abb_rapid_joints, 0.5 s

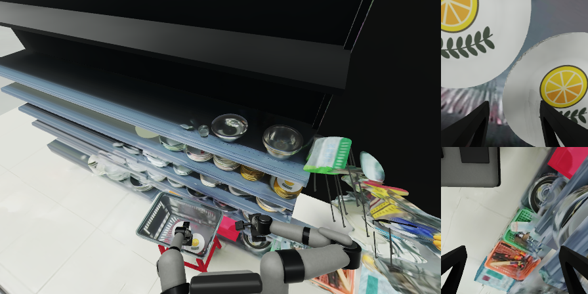R joints -54 72 -75 -142 -6 58 -57, 298 -169 -71, 0 2 -100, 100 1 0, 89. L joints -8 15 -14 -56 18 50 -3, 387 250 -426, 11 -1 -99, -8 -100 0, 48. Camera -98 -1 996, 69 -1 -72, -4 -100 -3
T_ROB_R: MoveAbsJ [-54.1,72.3,-75.1,-142.4,-6.4,58.4,-57.1], vmax, fine, tool0;
T_ROB_R: g_MoveTo 89.3;
T_ROB_L: MoveAbsJ [-7.8,15.3,-14.4,-56.0,17.8,50.4,-2.5], vmax, fine, tool0;
T_ROB_L: g_MoveTo 48.4;

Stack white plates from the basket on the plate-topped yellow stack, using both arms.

T_ROB_R: g_MoveTo 89.2;
T_ROB_L: MoveAbsJ [-9.7,11.8,-12.2,-48.8,12.8,46.7,-4.8], vmax, fine, tool0;
T_ROB_L: g_MoveTo 49.5;
